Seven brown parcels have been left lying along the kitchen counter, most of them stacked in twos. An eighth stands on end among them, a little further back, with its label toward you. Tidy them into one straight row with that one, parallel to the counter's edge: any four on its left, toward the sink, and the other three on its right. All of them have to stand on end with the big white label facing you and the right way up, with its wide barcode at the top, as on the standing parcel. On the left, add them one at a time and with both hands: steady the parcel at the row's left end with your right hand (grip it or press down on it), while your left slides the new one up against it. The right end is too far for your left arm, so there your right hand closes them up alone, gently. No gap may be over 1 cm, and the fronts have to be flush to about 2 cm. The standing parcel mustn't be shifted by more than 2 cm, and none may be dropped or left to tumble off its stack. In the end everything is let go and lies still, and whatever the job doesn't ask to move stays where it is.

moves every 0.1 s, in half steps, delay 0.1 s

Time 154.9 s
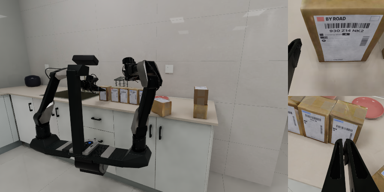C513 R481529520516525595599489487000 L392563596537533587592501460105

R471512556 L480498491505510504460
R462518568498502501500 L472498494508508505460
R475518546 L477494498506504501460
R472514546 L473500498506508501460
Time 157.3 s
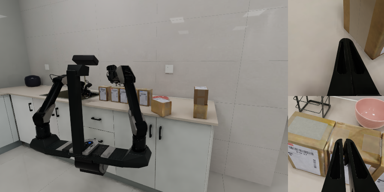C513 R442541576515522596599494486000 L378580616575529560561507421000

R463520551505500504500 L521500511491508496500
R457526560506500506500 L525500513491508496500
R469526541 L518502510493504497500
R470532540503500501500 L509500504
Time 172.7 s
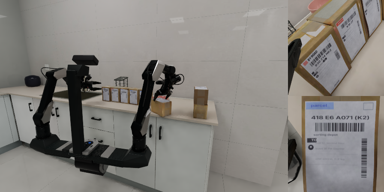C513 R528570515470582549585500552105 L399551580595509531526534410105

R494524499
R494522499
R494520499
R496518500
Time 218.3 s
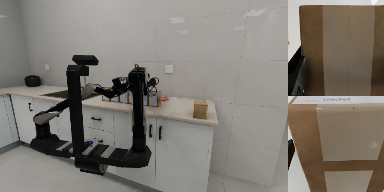C513 R492537524490492599528595510105 L487537544577471557472405490079

R508498436 L497490507503508498490
R506498437502498499500 L498484513507516496490
R504496450501492497500 L490478525511522495490
R505492466502490496500 L484474531513526494490
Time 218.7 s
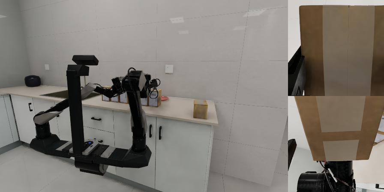C513 R492537513485492599528595511105 L487534544583467546469406489079

R504488476499482494500 L478476533514528496490
R503484479495474491500 L476476529514528496490
R515466491494472487500 L469478526515528498490
R523456502495472484500 L464478522516528499490
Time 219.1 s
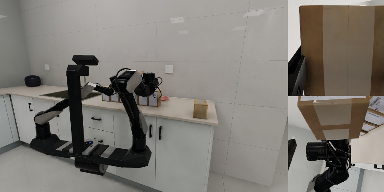C513 R491535508465497594531594514105 L483530548590462522464407487079

R520458525494474487500 L459484521516528499490
R510464539494476490500 L456490520517528501490
R486480553490470492500 L453498520517526504490
R466490563490466492500 L451504519516526507490
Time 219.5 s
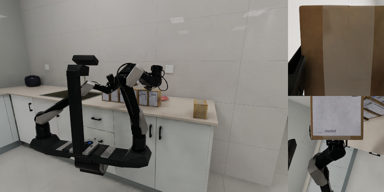C513 R492528514449505586538591517105 L476528549593462497462409484079

R474498545493476497500 L466500514509514504490
R471502544493476500500 L465502515510512505490
R461504548493470497500 L458508505514522508490
R469502541494476499500 L464506510510514505490
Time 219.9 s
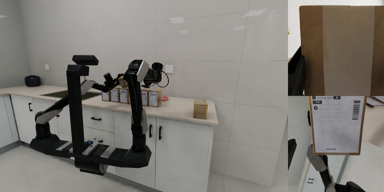C513 R486528523434511574537591520105 L468529549592468478464409481079

R472506534493480500500 L467508518508508505490
R468504529494478499500 L468510506509512506490
R468502529496478500500 L470510505509512506490
R475506527496484500500 L472508512506508506490
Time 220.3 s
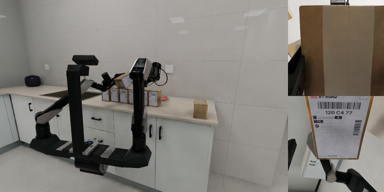C513 R480529529425514564535591522105 L462530550591473469465409478079

R484504517497490499500 L483506511504504502490
R486502511500492500500 L488506507502504503490
R486500508500492500500 L488508503502504503490
R485500509500492500500 L487508506502504503490
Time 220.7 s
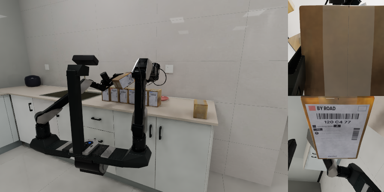C513 R477530532421515560534591523105 L459531551590475465466409477079

R486500511498492501500 L485508507502504503490
R485502509498492501500 L488508507502504503490
R485502509500492500500 L488506507502504503490
R488502507500492500500 L490506506
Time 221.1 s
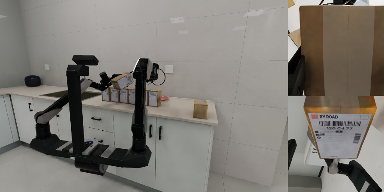C513 R475530534418515556533591523105 L456531551589478460466409476079

R495500503 L495506508
L499504506
L499504503
L500504504
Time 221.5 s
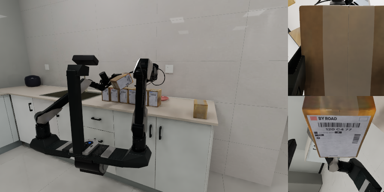C513 R474531534417515554532592524105 L456532551589478460467409476079

L499504503
L499506503
L499504503
hold
hold
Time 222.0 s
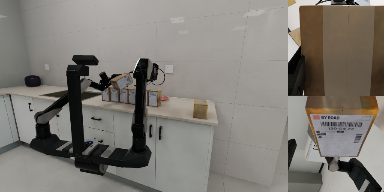C513 R474530534417515554532592524105 L456532552589478461467409476079

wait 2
R474506507500504500500
R448512511
R433516506
R439512505
R452512506503500501500
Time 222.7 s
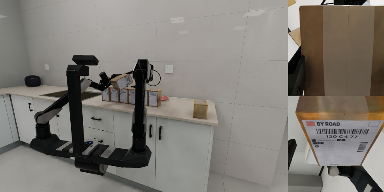C513 R464533537418515555532592523105 L456532552589478461467409476079

R464510503
R472508503
R476506503
R479506504
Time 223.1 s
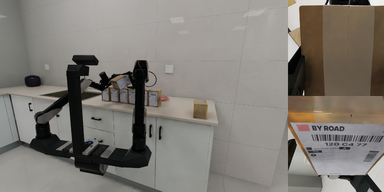C513 R458534538418514555532592524105 L456532552589478461467409476079

R483508503
R486508504
R486508504
R486508504
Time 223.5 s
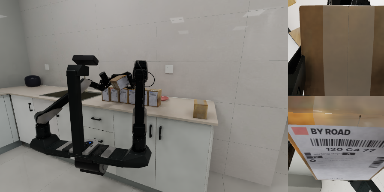C513 R455535539418514555532591525105 L456532552589478461467409476079

R488508503
R492506503497502499460
R498502501497502499460
R500500500500502500471
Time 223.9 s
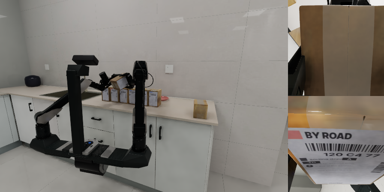C513 R453536539418515556533592523080 L456532552589478461467408477079

R500498500500500500483
R500498500500500500484
R500498500500500500484
R500498500500500500484
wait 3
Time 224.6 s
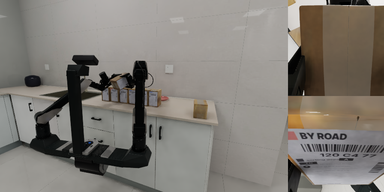C513 R453536539418515556533592523079 L456532552589478461467408477079

hold
L500500500500500500527
L500500500500500500527
L500500500500500500520
hold
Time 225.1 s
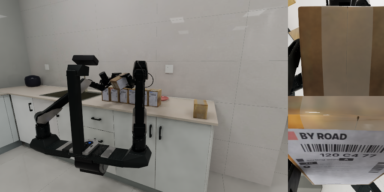C513 R453536539418515556533592523079 L456532552589478461467408477105

hold
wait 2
L476506510
L454512521
L437516534
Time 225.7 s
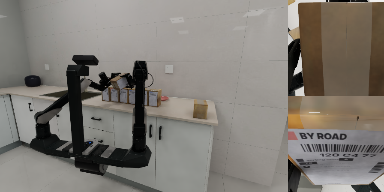C513 R453536539418515556533592523079 L452533553589478460467409476105

L431516536
L457510522
R518500496501508494490 L472506515506494501500
R539498490504516488490 L476502508509492504500
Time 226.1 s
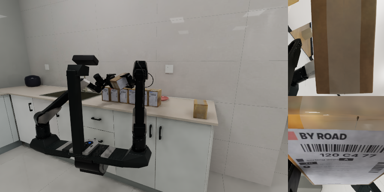C513 R454537539419516556534591522079 L443536558590479461467409474105

R560494479506522482490 L468498506513488506500
R572492472505524478490 L464498506516484507500
R555494478502520485490 L474498500510488505500
R555494478504518483490 L472500494511486507500
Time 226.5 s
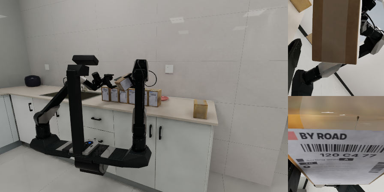C513 R465537536431524568548586518079 L437535559593485468473412461105

R563502473505518478490 L468506489517482508500
R561500477503520482490 L468502489512486509500
R560500475503518482490 L470494486513486506500
R566506471502518477490 L473498486516482507500
